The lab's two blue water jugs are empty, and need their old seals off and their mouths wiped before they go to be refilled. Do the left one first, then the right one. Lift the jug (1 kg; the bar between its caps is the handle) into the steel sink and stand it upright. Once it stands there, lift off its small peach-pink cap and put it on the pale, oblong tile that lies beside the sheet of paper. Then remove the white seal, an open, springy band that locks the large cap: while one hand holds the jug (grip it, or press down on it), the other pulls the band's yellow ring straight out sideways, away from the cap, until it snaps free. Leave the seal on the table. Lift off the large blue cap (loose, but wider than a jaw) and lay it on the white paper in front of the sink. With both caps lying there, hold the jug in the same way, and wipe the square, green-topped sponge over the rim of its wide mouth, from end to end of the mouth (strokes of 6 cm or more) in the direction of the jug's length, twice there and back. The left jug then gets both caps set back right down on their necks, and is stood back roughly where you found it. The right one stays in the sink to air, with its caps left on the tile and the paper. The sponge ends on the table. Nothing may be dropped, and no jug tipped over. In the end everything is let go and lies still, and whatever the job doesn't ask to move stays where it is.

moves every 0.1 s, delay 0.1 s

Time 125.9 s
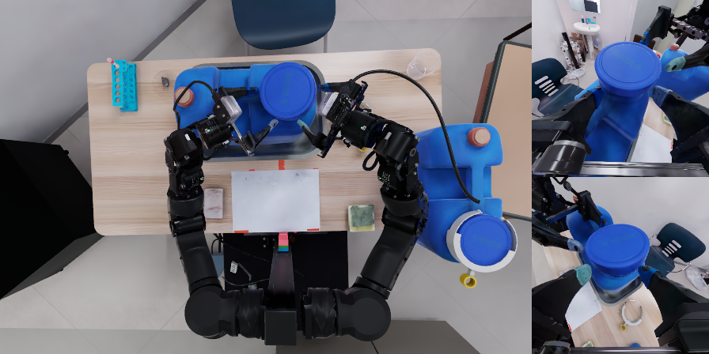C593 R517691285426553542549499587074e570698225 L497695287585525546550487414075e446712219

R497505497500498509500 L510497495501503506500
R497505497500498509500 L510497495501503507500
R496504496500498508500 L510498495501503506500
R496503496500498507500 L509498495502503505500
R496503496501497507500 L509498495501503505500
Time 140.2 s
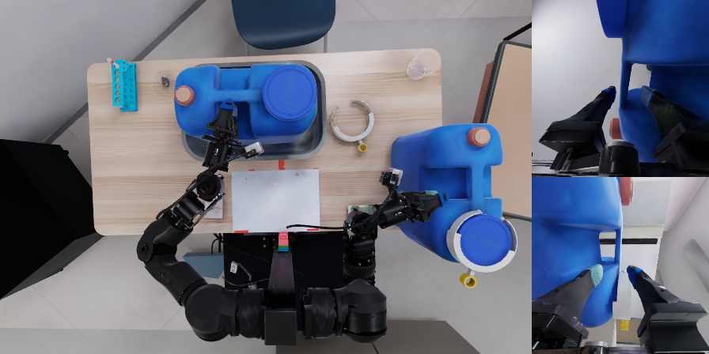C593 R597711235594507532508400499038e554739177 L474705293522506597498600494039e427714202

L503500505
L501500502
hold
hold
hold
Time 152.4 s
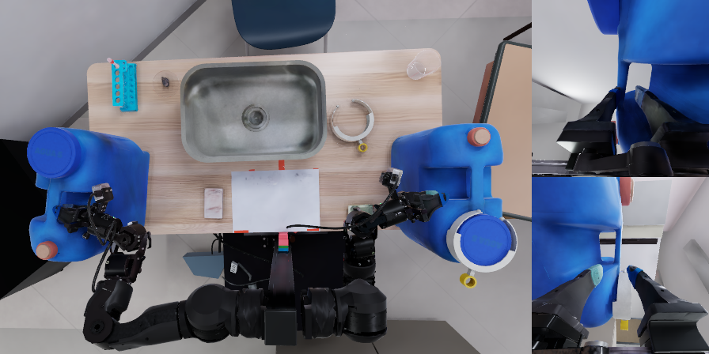C593 R597711235594507532508400499038e554739177 L362714227405506532505600497029e412678167

L502492508502503502505
L502492508502503502500
L501494505502502502500
L501496503
R512501507 L509497498
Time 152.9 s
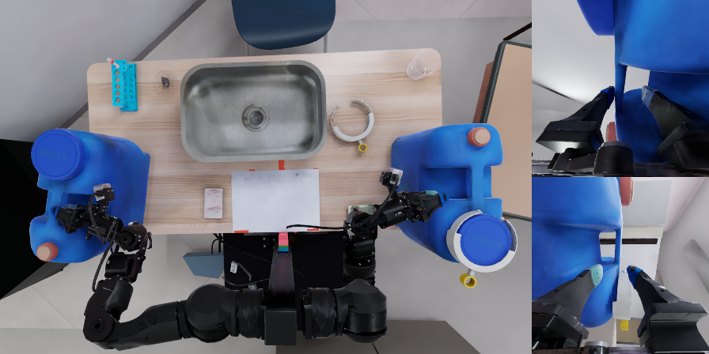C593 R597711235594507532508400499038e555739177 L362714227406506533504600495042e412678167

R523503513 L518497494
R519502509 L515500495
R516500506 L515500493
R516500507 L517499491
R518499505 L519500492
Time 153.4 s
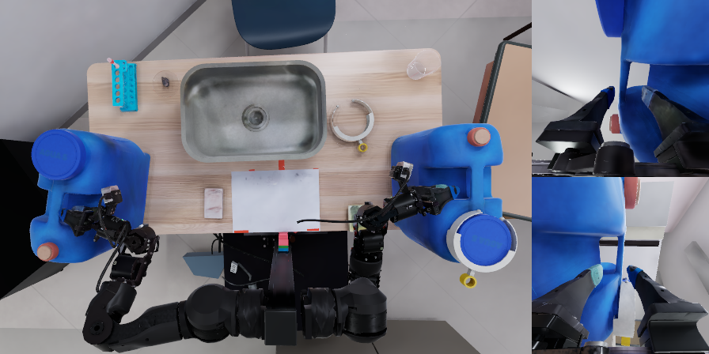C593 R605712240594508532509400500038e558738179 L370712226406504533503600498042e412677166

R515500505 L515500493
R509500503 L509500495
R508499503 L504501496
R508499503 L501501497
R509499502 L500501498
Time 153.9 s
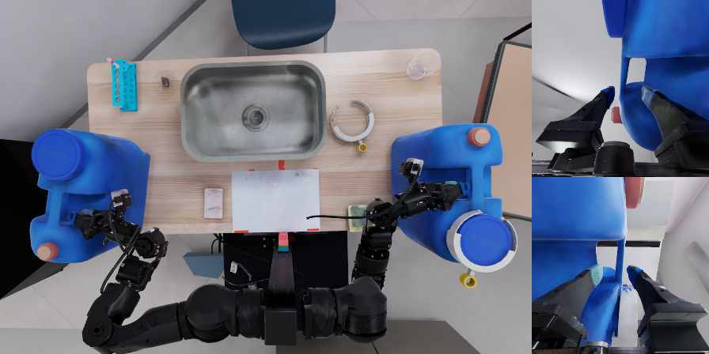C593 R609713241594508532509400500038e560738180 L374712224406504534504600498042e413676166

R509500503 L500501498
R509499503 L500501498
R509499503 L500501498
R506499502
R503499501
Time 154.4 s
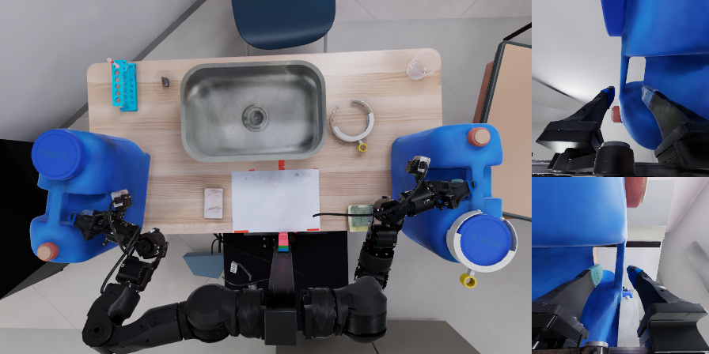C593 R613713242595508532508400500038e562737181 L374712224406505533504600497042e413675166

R501499501
R501499501
hold
hold
hold
R501500500500500500462
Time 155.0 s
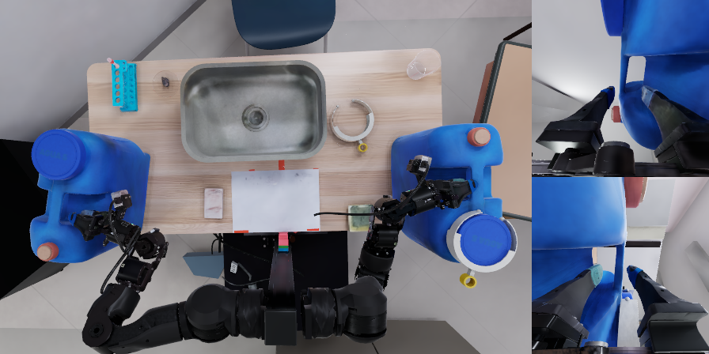C593 R613713243595508532508400499038e562737182 L374712224406505533504600497042e413675166

R501500500500500500462
R500500500499500500476
R500498499500500499484
R500497499500500499484
R500498499500500499484
R500488499500500497490
R500479499500500495490
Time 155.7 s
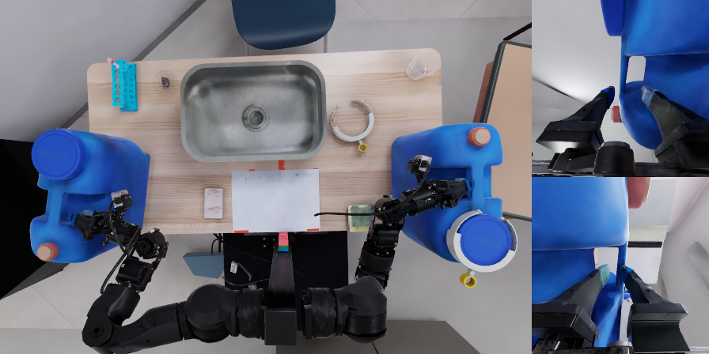C593 R613713243594509532510400500016e563737182 L374712224406505533504600497042e413675166

R499463503502496493490
R498449505505493492490
R497448509509488492490
R497455511511485494490e527487497
R493463517508483496490e530484496
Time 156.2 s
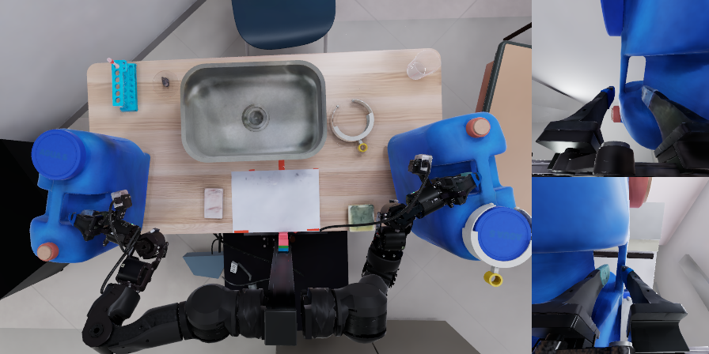C593 R612702250586506551507400501016e569734184 L374712224406505533504600497042e413675166

R492462520507483495490
R489455524508483494490
R488450528510483495490
R485449531510484496490e527473521
R483451533509485497490e528468523
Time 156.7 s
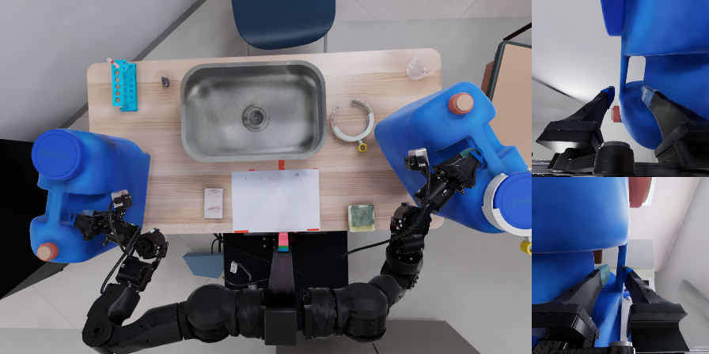C593 R605691266563504577506400501016e579726189 L374712224406505533504600497042e413675166

R481451533508486497490
R482450531509487497490
R483452526509489498490
R485457522509491498490e510473520
R487461518508494499490e510473516
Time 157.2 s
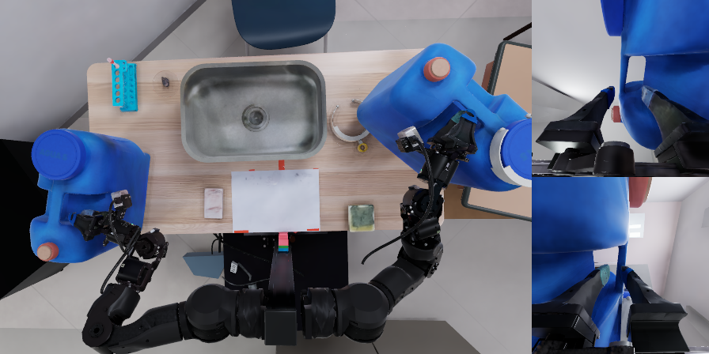C593 R594679282542503591505400501016e585716199 L374712224406505533504600497042e413675166

R486461516508494499490
R484459517509493499490
R483459516510493500490
R480461515509493500490e499479517
R477462515509492500490e499477516
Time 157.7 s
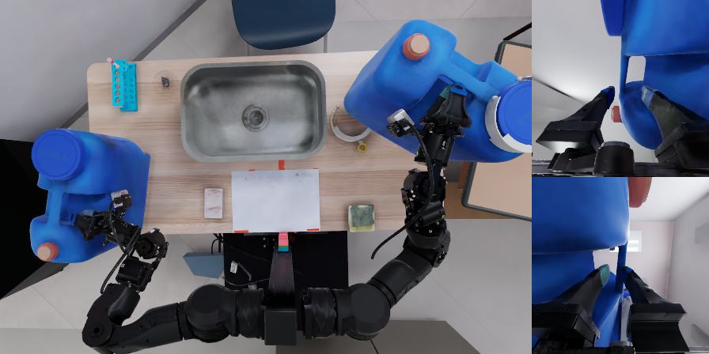C593 R584672293528503596504400502016e585708208 L374712224406505533504600497042e413675166

R478462513509493500490
R477461511510494501490
R473462510509493501490
R472464509509493502490e495480513
R469466506509493502490e496480512
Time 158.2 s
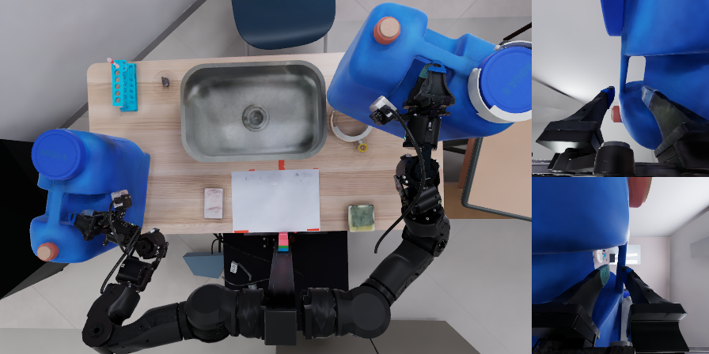C593 R570667303512504599504400504016e581701216 L374712224406505533504600497042e413675166

R466466503509493501490
R471466502509495501490
R469468500508495502490
R465470497508494502490e492485510
R465471496508494502490e494483509
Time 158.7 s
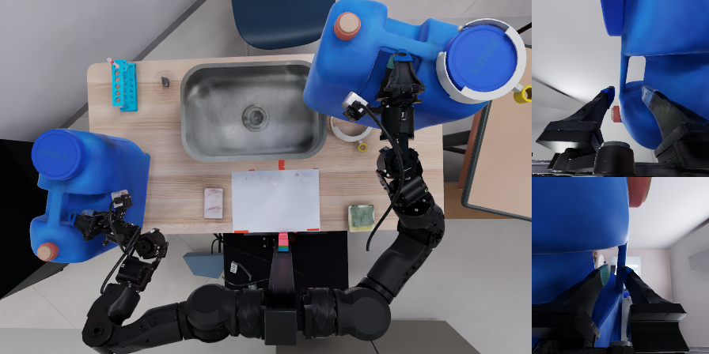C593 R553665306500506600504400506016e577697221 L374712224406505533504600497042e413675166

R465470494508495502490
R465468493508496502490
R465469492508495502490
R463472491508495502490e490485509
R462473490507495502490e490483508
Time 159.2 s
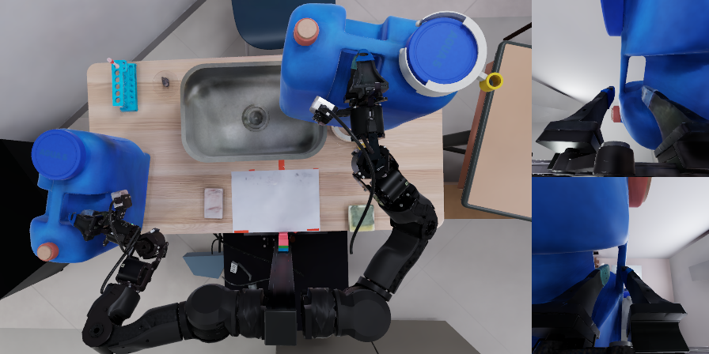C593 R538665306492508599503400508016e572694225 L374712224406505533504600497042e413675166

R465472489507495501490
R465470489508496501490
R464472489507496501490
R465474489506496501490e486482508
R466475489506496502490e486481507
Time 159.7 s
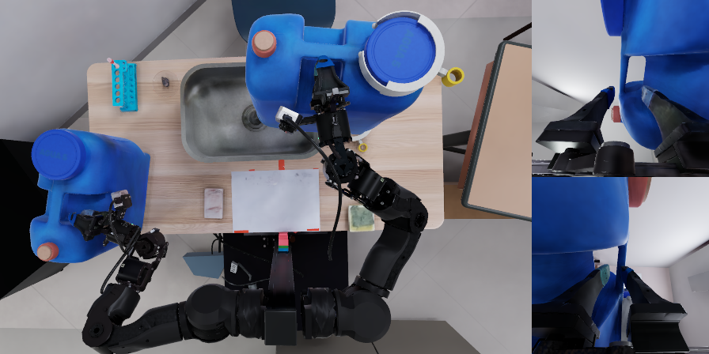C593 R518665302482510598500401511016e565690229 L374712224406505533504600497042e413675166

R466474490507497502490
R469473491507498502490
R467474490507498503490
R466475489507498502490
R468476489506498502490e481480504
